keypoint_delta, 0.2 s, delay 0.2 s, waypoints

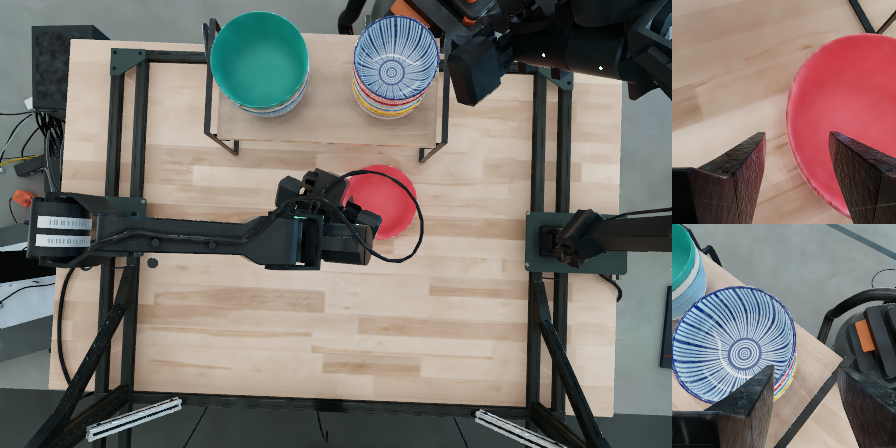R 171 450 252, -44 75 50, 79 5 62, 35. L 2 689 68, 33 82 47, 90 -13 -41, 35. Camera 799, -1 100 2, 100 1 0

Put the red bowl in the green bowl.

R500500500496499497504500502 L514537522485502506508498495
